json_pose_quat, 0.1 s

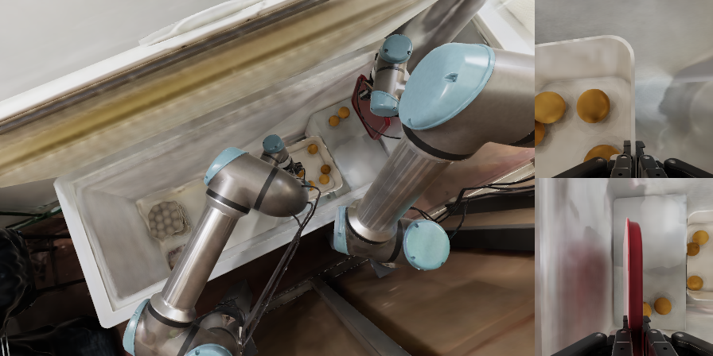R 443 -532 580, -2 -16 -99, 6 98 -16, 12. L 366 -196 222, -37 -16 -91, 6 98 -19, 6. Camera 201 27 1551, 16 -9 -98, -48 -88 0
{"right": {"position": [0.443, -0.532, 0.580], "rotation": [0.007, -0.029, -0.996, 0.082], "gripper": 0.012}, "left": {"position": [0.366, -0.196, 0.222], "rotation": [0.187, -0.048, -0.977, 0.090], "gripper": 0.006}}

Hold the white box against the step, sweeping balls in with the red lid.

{"right": {"position": [0.449, -0.534, 0.560], "rotation": [0.006, -0.030, -0.996, 0.083], "gripper": 0.000}, "left": {"position": [0.382, -0.196, 0.218], "rotation": [0.175, -0.049, -0.979, 0.088], "gripper": 0.000}}
